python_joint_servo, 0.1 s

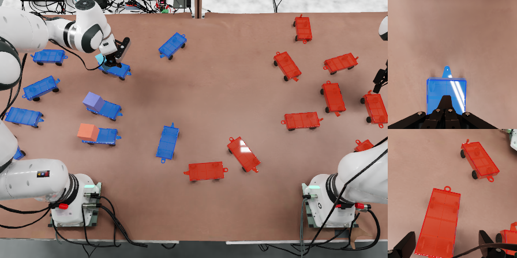R joints -18 33 -10 -100 -10 98 140, 418 -815 116, -61 2 -79, -20 96 18, 89. L joints 4 27 -18 -115 12 141 90, 591 398 86, -1 -2 -100, -93 36 1, 0. Camera -93 17 1041, 34 1 -94, 0 -100 -1
right.servo_j([-0.318, 0.570, -0.178, -1.741, -0.171, 1.719, 2.450])
right.gripper.move(0.089)
left.servo_j([0.074, 0.477, -0.311, -2.011, 0.210, 2.459, 1.566])
left.gripper.move(0.000)

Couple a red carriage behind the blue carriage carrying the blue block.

right.servo_j([-0.356, 0.684, -0.197, -1.586, -0.094, 1.611, 2.519])
left.servo_j([0.072, 0.483, -0.307, -1.999, 0.231, 2.460, 1.570])
